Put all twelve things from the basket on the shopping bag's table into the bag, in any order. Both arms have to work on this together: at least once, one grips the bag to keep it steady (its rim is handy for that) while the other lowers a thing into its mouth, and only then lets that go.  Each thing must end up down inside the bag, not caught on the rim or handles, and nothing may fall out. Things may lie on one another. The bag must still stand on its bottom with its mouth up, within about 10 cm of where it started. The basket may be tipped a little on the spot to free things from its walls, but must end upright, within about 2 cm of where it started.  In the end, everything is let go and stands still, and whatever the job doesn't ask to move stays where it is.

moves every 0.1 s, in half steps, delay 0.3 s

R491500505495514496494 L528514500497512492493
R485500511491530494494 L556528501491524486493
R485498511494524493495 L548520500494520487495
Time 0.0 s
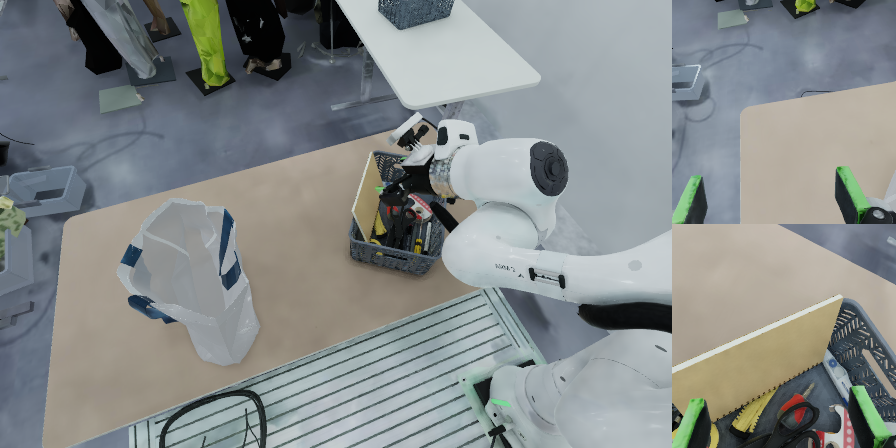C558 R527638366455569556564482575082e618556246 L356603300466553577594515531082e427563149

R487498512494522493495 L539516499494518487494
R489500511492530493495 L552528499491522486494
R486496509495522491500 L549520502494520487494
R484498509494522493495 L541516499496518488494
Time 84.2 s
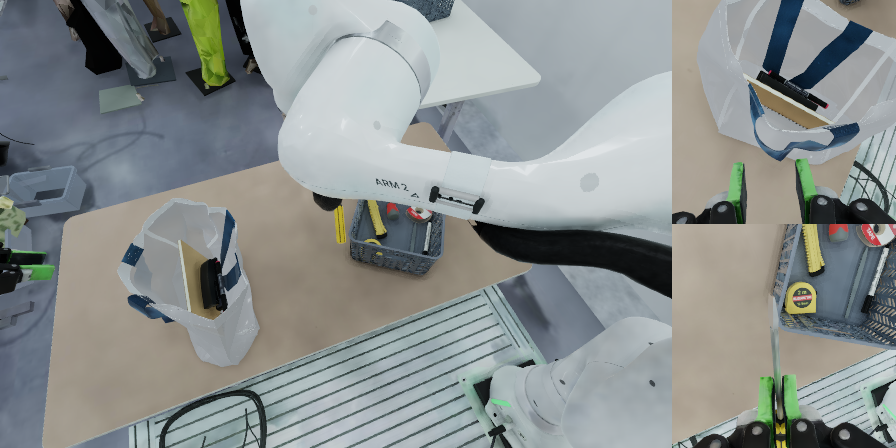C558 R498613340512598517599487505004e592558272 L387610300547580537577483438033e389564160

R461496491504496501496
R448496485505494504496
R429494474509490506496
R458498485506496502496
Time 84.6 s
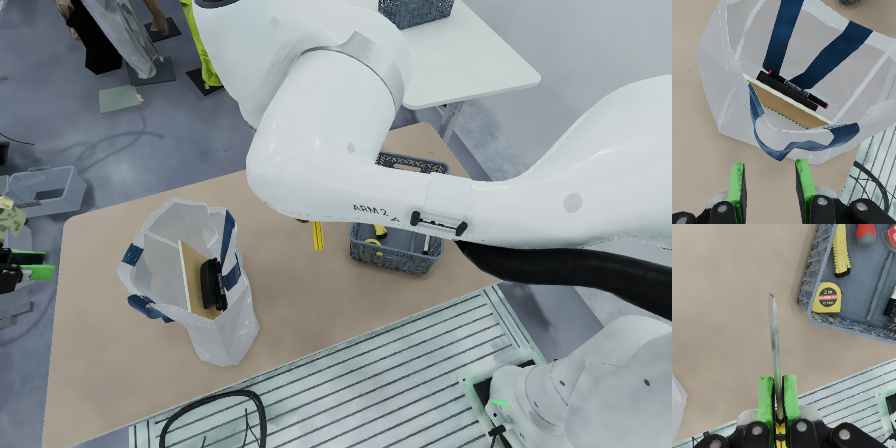C558 R487611337508597521599490509004e588559273 L387610300547580537577483438033e389564160

R461500491506496502496
R446500485505494504496
R427498473507492505496
R456500487506496502496
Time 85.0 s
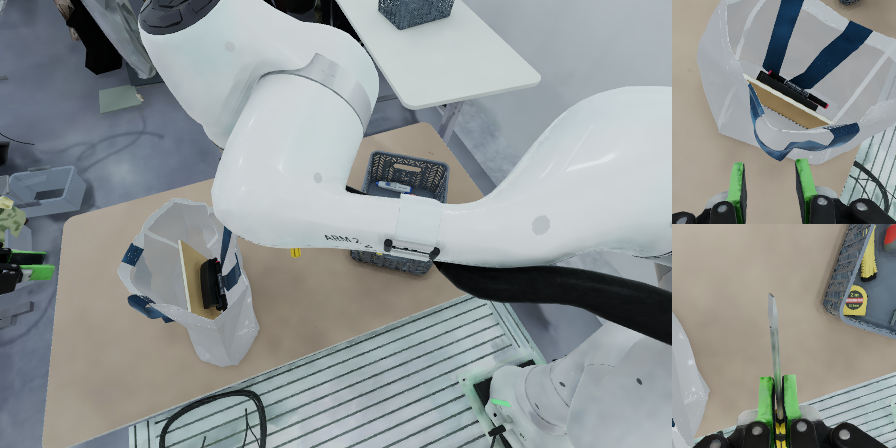C558 R476611332504596526599492514004e583561274 L387610300547580537577483438033e389564160

R461498491506496502496
R448498484505494504496
R427500473507492505496
R456502487506496502496
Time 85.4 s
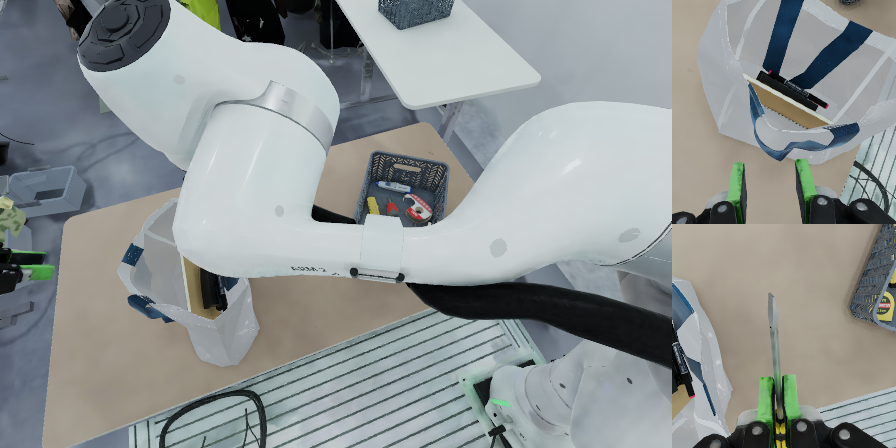C558 R465610328500595530598494518004e576565276 L387610300547580537577483438033e389564160

R461498491505496504496
R450494484505494504496
R429500474507492505496
R452504485506496502496
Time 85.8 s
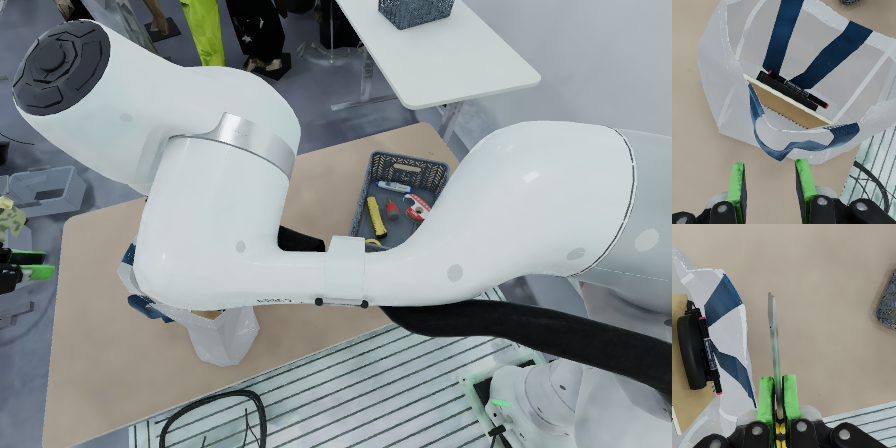C558 R454611324496594534597496522004e570569277 L387610300547580537577483438033e389564160

R462514493504496501496
R456526491501496503496
R441540485503494503496
R460552497500498500496
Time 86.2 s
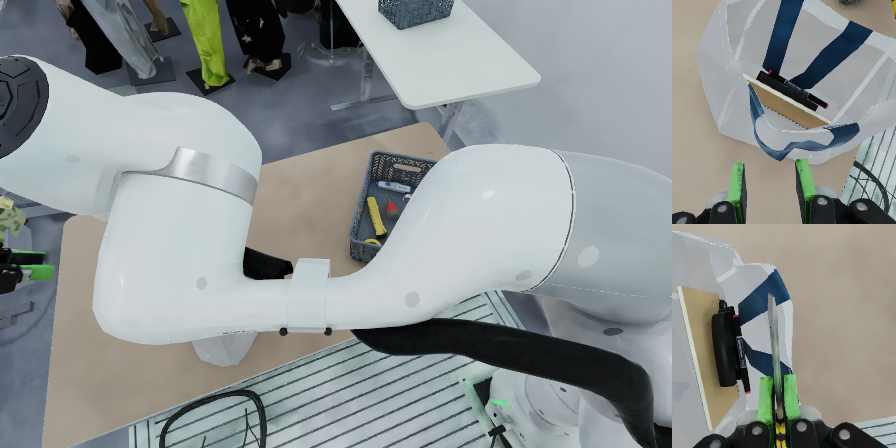C558 R443611320492593537596498527004e562574277 L387610300547580537577483438033e389564160

R483556504496500499496
R488566508494500500496
R490544504
R492544503496500499496
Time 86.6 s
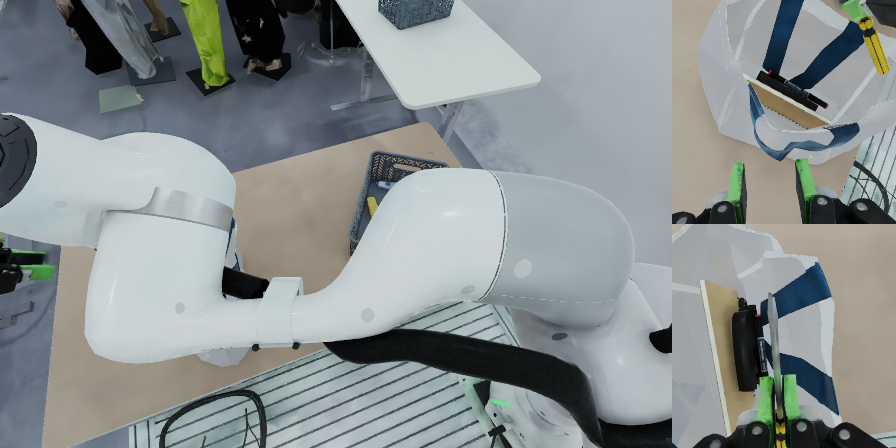C558 R435622318491593536596498529004e557578277 L387610300547580537577483438033e389564160

R493552501494500498496
R488574504493500497496
R489548506
R492540503496502500496
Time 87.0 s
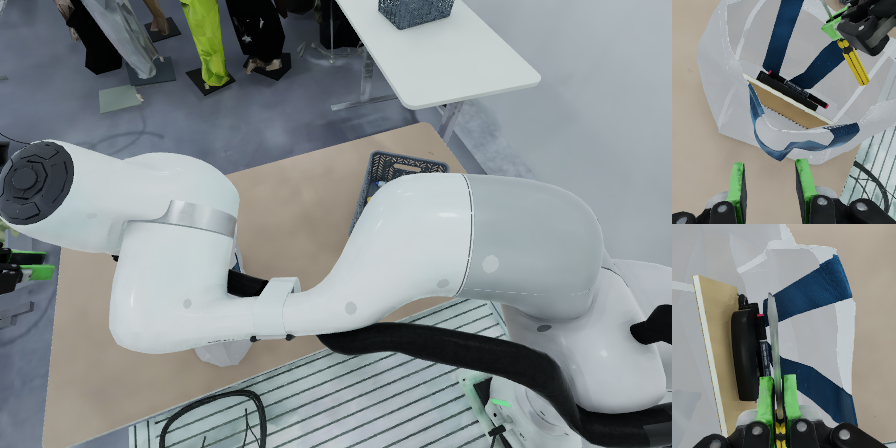C558 R433633318492594533595497530004e556580279 L387610300547580537577483438033e389564160

R491550501
R487570506494500498496
R491548507
R494528504
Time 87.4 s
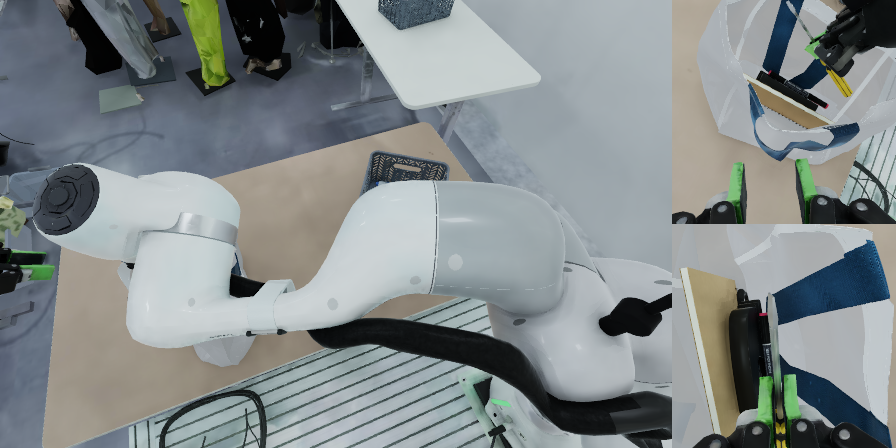C558 R431645319493595531596497529004e554583281 L387610300547580537577483438033e389564160

R496524500497500501496
R495536502
R493530506496500500496
R495520502
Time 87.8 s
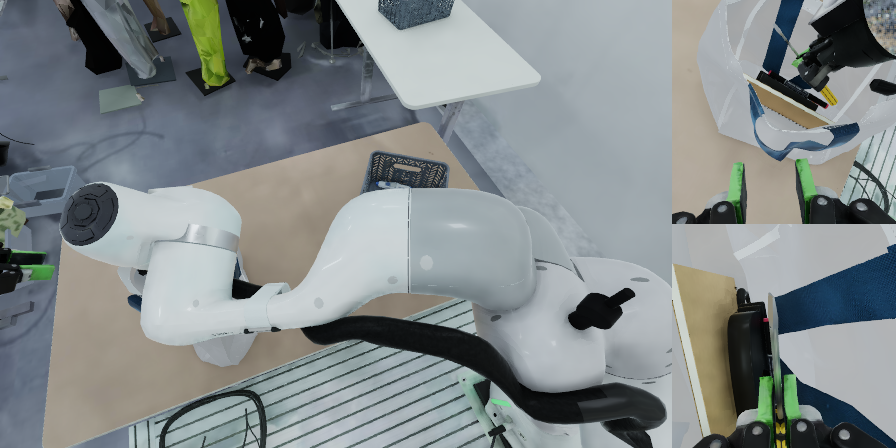C558 R430654319494596529596497529004e551586282 L387610300547580537577483438033e389564160

R496512500
R496514500
R497516501
R497516503498500499496
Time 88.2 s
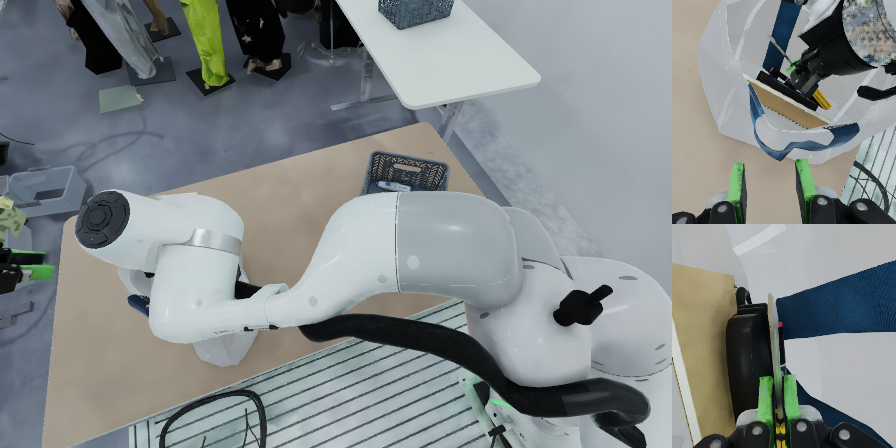C558 R429659320494596527596497530004e550588283 L387610300547580537577483438033e389564160

R497514503
R497508503
R499504502
hold
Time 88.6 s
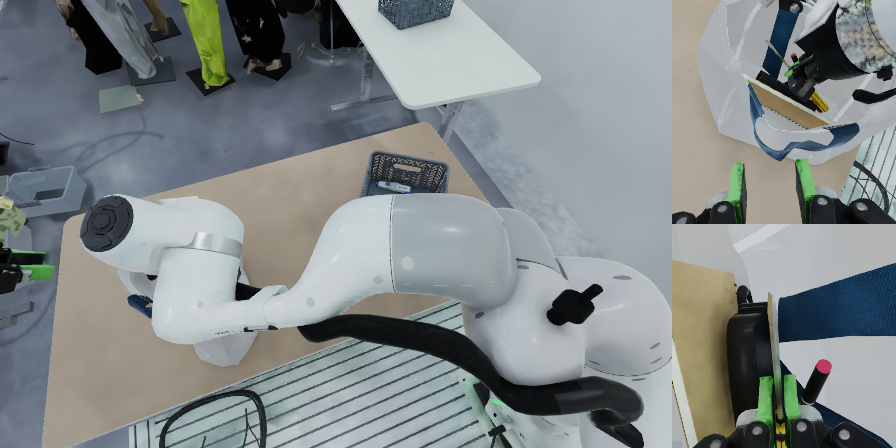C558 R428662320495596527595497530004e550589283 L387610300547580537577483438033e389564160

hold
hold
R499500502500500500514
R499500502500500500512
R499500502500500500512
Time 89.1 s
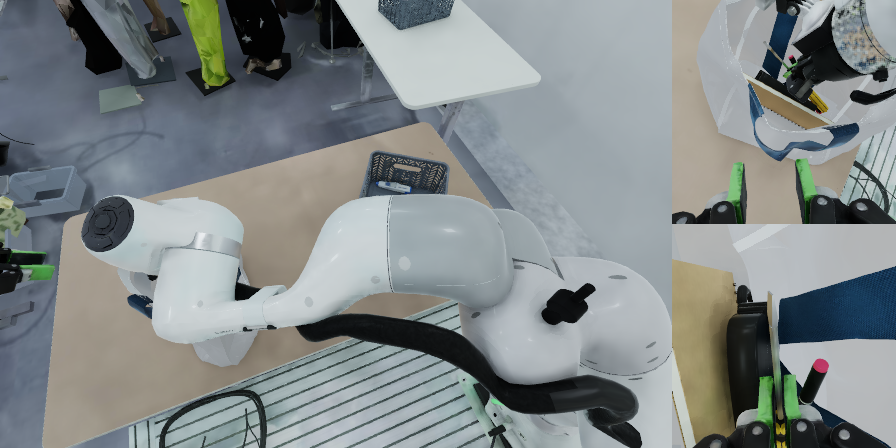C558 R428662320495596526595497530004e549589283 L387610300547580537577483438033e389564160

hold
hold
hold
hold
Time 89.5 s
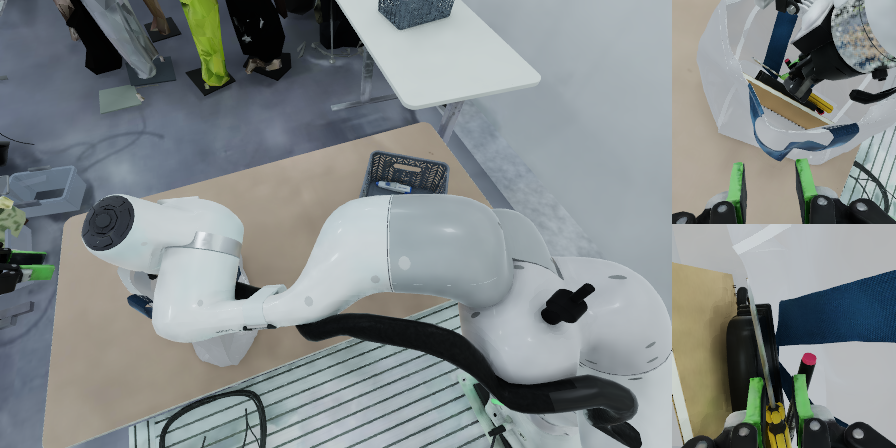C558 R428662320495596527595497530016e549589283 L387610300547580537577483438033e389564160

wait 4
R508454497502500501500
R515410495506500502500
R525380493507500503500
R525392491507500503500
R523406496507500503500
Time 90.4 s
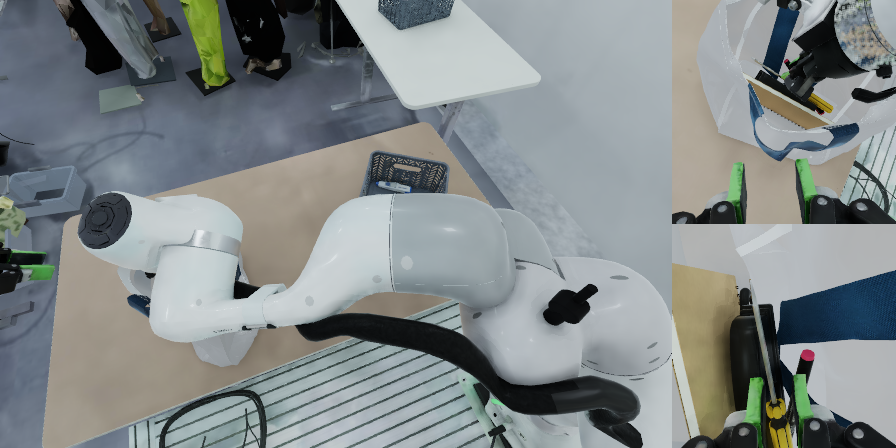C558 R428657320494596528595498530016e550588283 L387610300547580537577483438033e389564160

R524402499510500502500
R541426510504502501500
R555458520
R559482530495502502500
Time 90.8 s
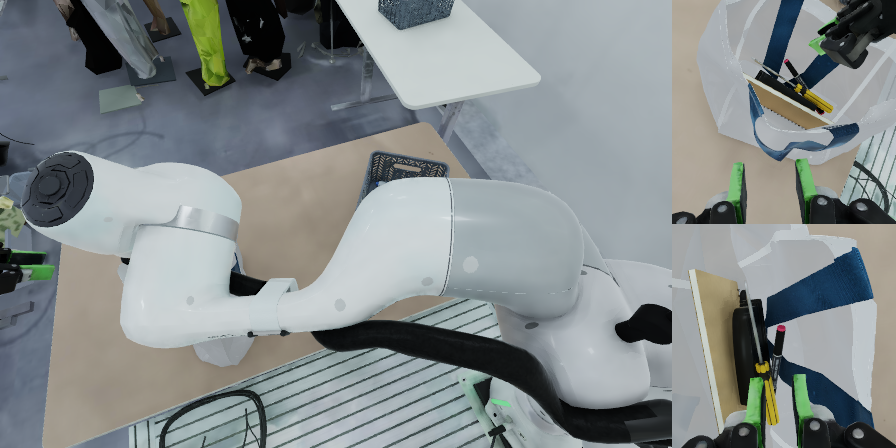C558 R434630319491594534595499530016e558578279 L387610300547580537577483438033e389564160

R558488528494502504507
R564496523492500503507
R567504531493500501506
R540504518
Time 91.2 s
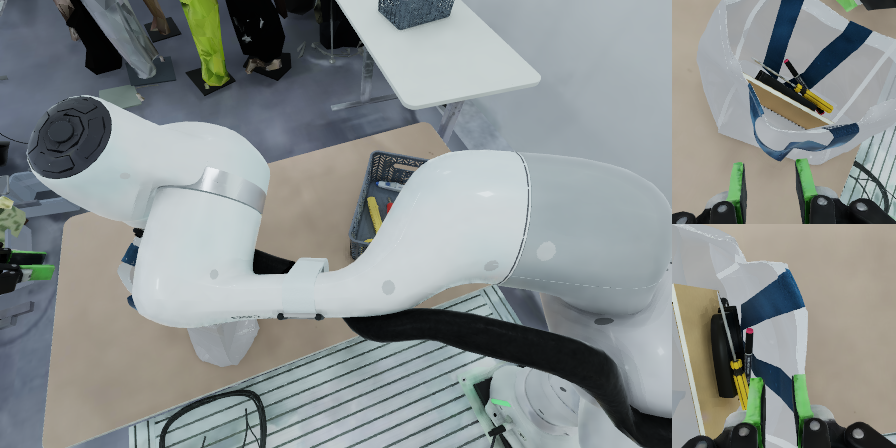C558 R443624323491594532596500528017e566572278 L387610300547580537577483438033e389564160

R539502516497502503500
R550504520494502504500
R572500535492502503500
R542498519
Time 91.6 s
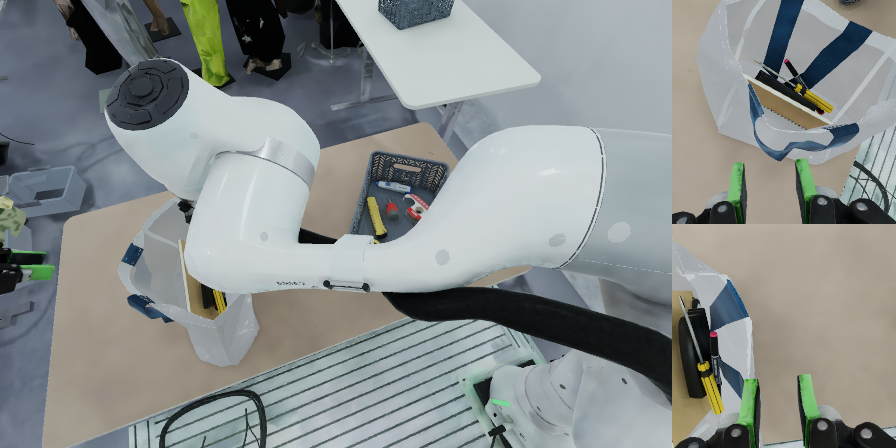C558 R454624328490596527596503527023e577564277 L387610300547580537577483438033e389564160

R536504512496500500507
R549506522493502501507
R571500537492502503506
R543498517
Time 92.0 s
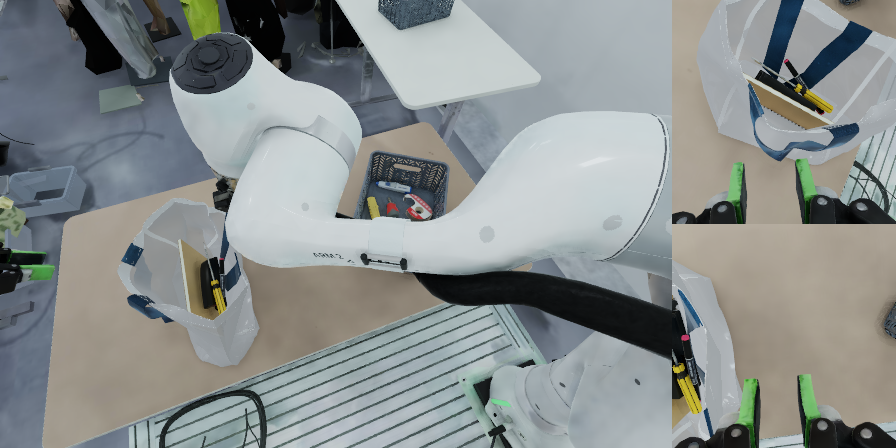C558 R464623332489597523596505526024e585561274 L387610300547580537577483438033e389564160

R537504510496500500500
R549506522493502501500
R573502538492502503500
R545500518
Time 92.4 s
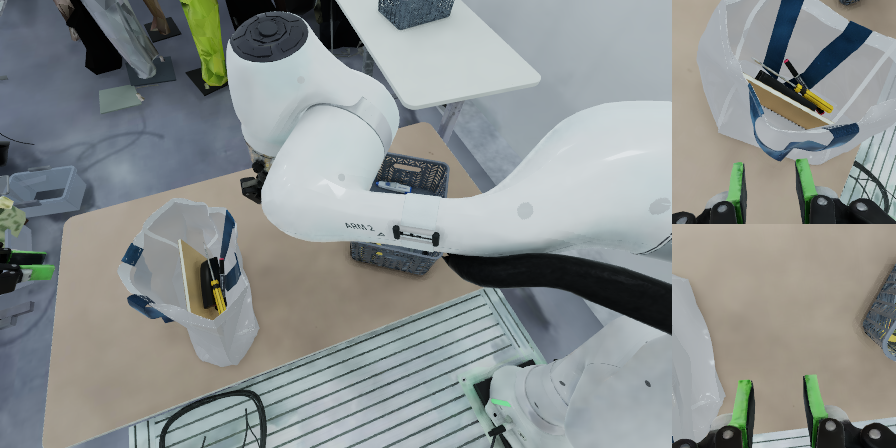C558 R474624337488597519596507525031e591558272 L387610300547580537577483438033e389564160

R537510510495502502508
R548516521493502501508
R571516537492502503507
R564520528492502503500
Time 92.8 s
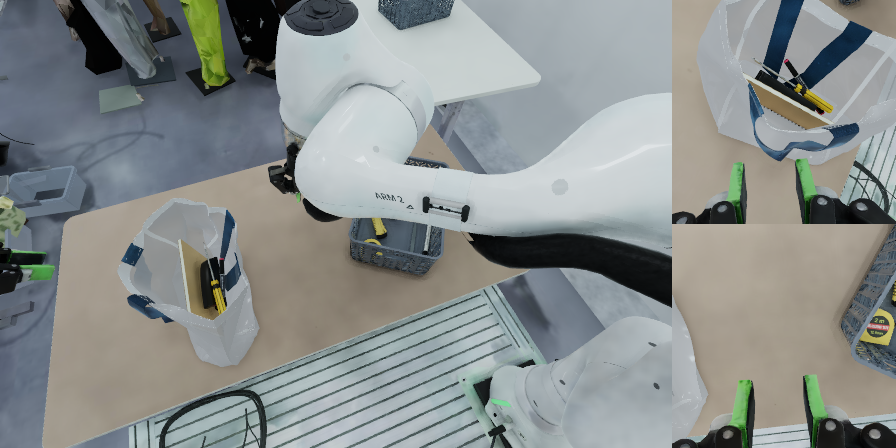C558 R485624342487598515597510524032e596557270 L387610300547580537577483438033e389564160

R558528521493502501500
R558532528493502501500
R536518517
R534522512497500503500
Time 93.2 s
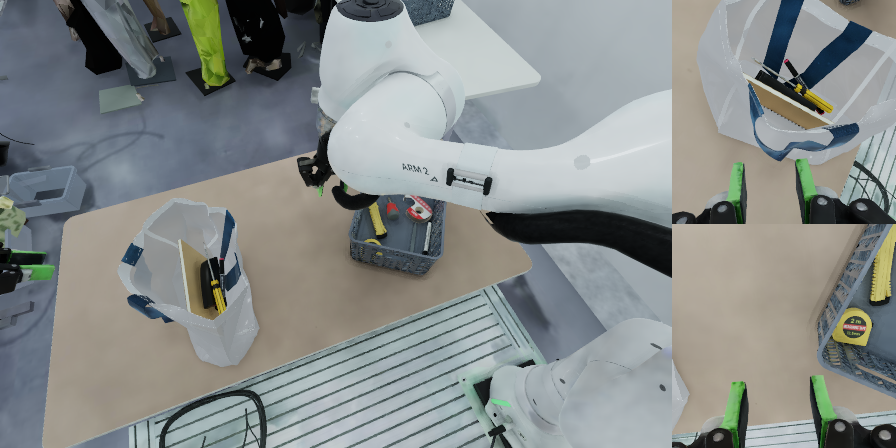C558 R498628349486599509597512522039e600556269 L387610300547580537577483438033e389564160

R542534515495502502500
R560546528492502503500
R552546527494502504500
R543548517495502502500
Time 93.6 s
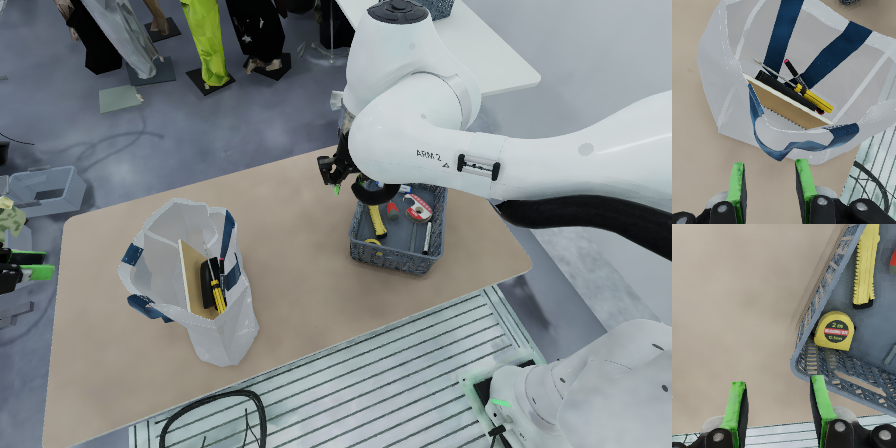C558 R507634353485599505597514520039e602556268 L387610300547580537577483438033e389564160

R545552518495502502500
R527532513
R525532512497500501500
R530544512496500500500
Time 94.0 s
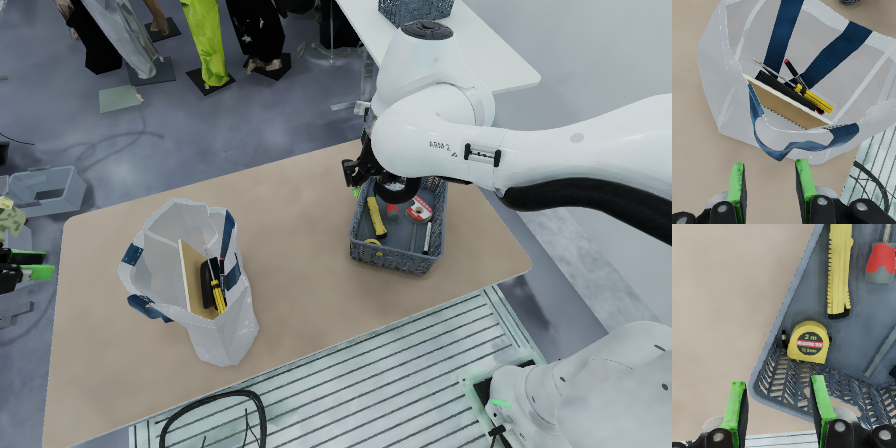C558 R517644358484599500597516518039e603556269 L387610300547580537577483438033e389564160

R542556519495502502500
R527538517
R517524507497500501500
R517524505
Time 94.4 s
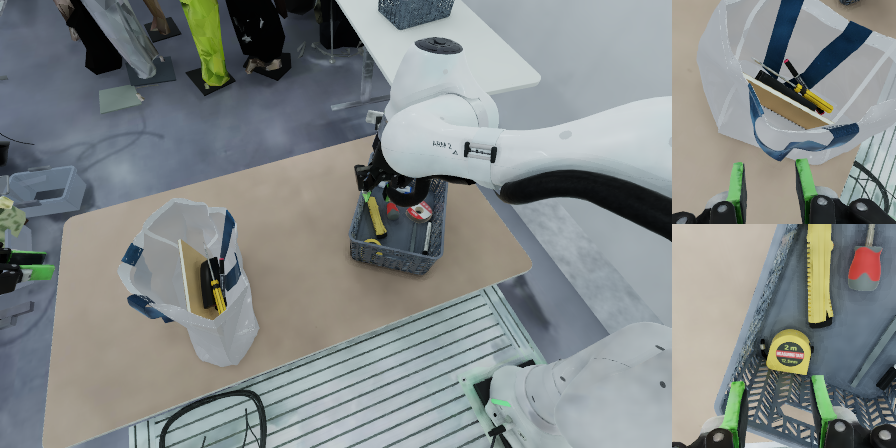C558 R524653362483598497597518517039e603556271 L387610300547580537577483438033e389564160

R522530509496502500500
R518524509
R511514504
R511512504499500502500
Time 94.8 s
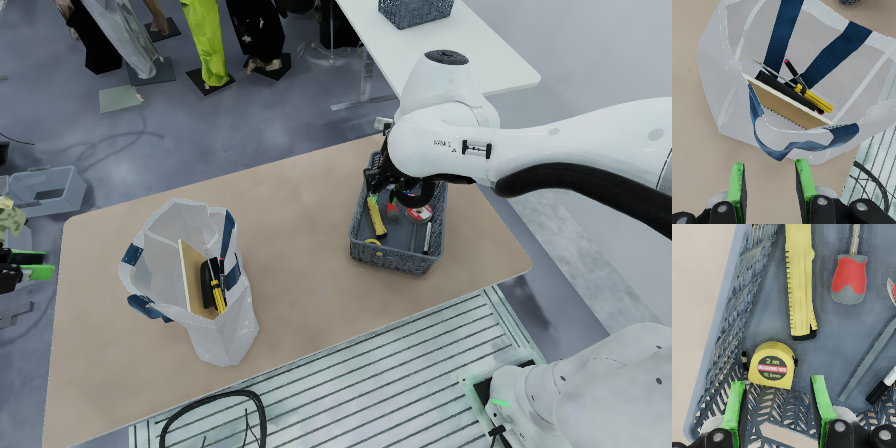C558 R527658363482598495597518516039e603556273 L387610300547580537577483438033e389564160

R511514504
R510514506
R509514504499502502500
R509512504
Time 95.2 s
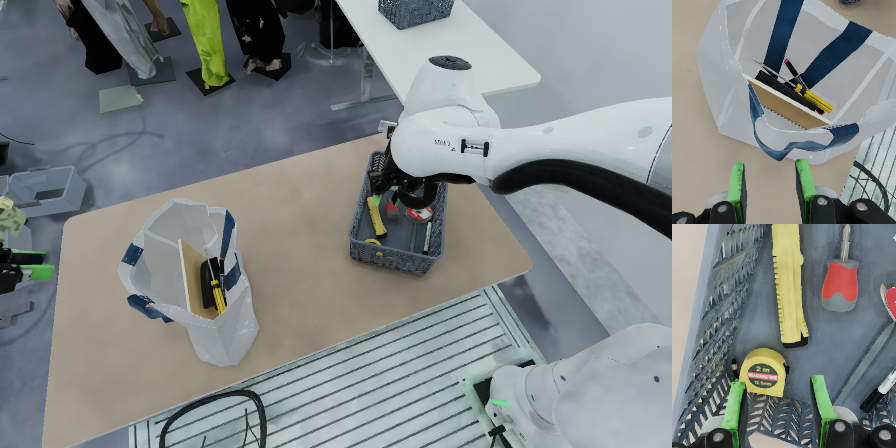C558 R529661364482598494597519516039e602557274 L387610300547580537577483438033e389564160

R509508504
R504504501
hold
hold
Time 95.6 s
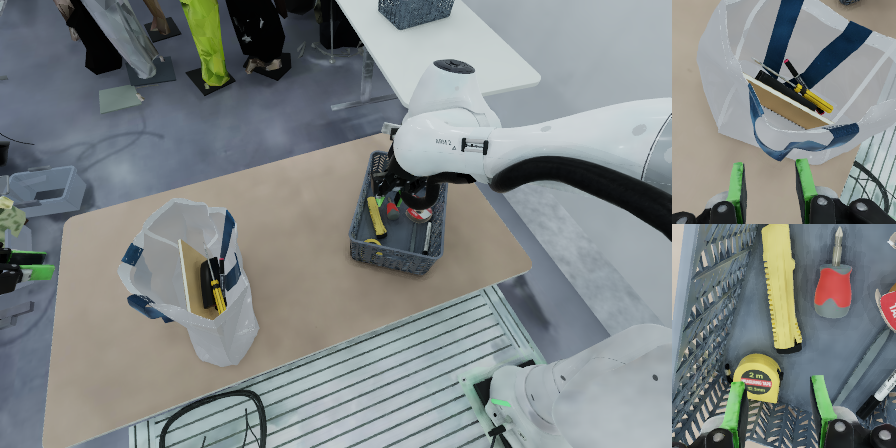C558 R531663365481598494597520515039e602557275 L387610300547580537577483438033e389564160

hold
hold
hold
hold
R497530497
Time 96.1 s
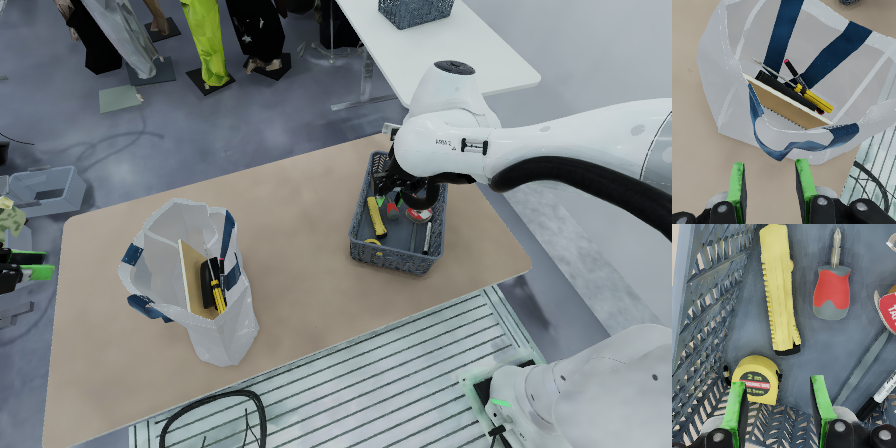C558 R531663365481598494597520515039e602557276 L387610300547580537577483438033e389564160

R495560496
R490578498
R488570502
R492554499
R494546498
R496528500
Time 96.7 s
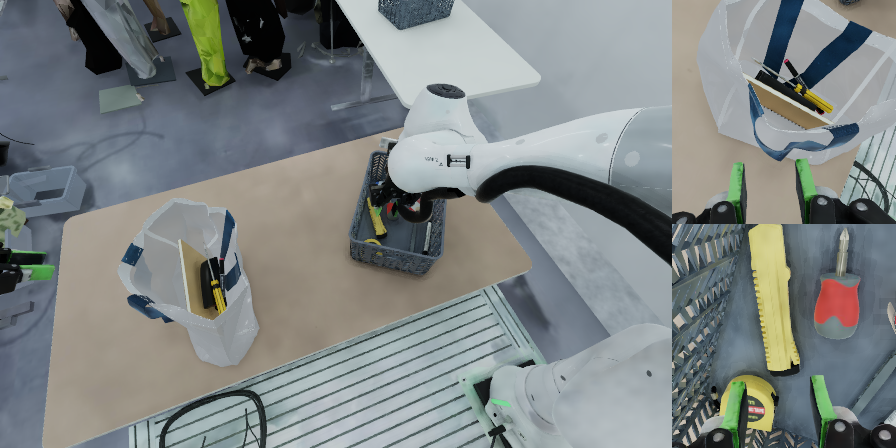C558 R530676364481598494597520515039e599558279 L387610300547580537577483438033e389564160

R495522502
R496522500
R494526500
R494522500
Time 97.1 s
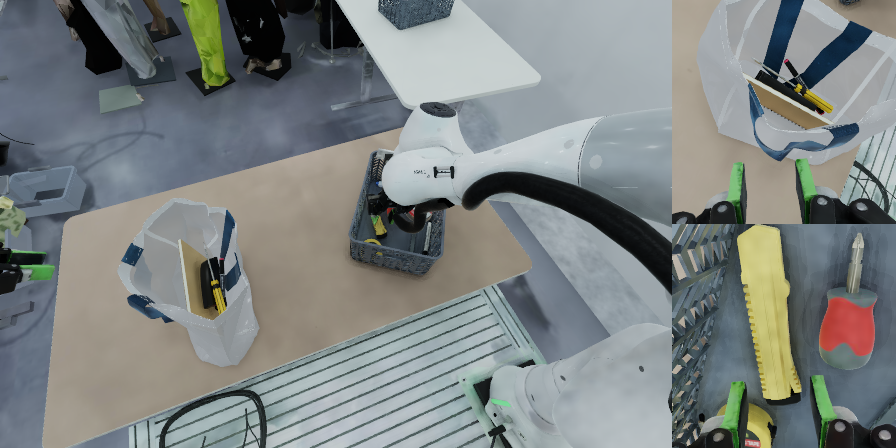C558 R529683364481598494597520515039e596560283 L387610300547580537577483438033e389564160

R496516500
R498510499
R498512499
R496512500
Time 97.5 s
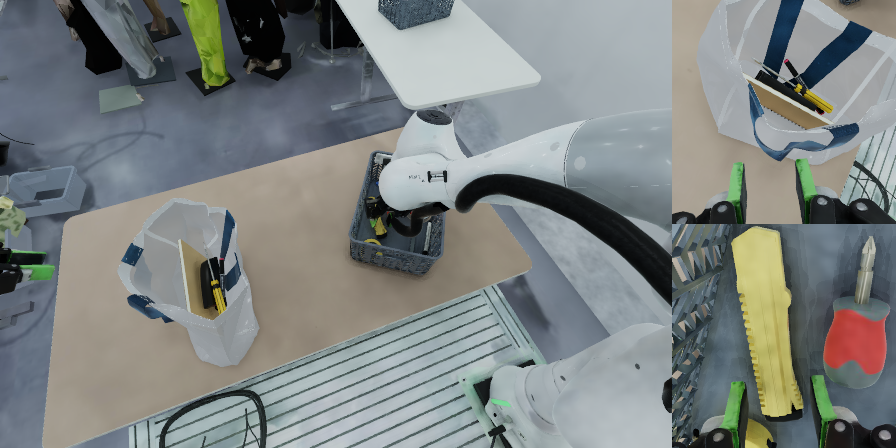C558 R529687364481598494597520515039e595560285 L387610300547580537577483438033e389564160

R496516500
R496512500
R497506501
hold
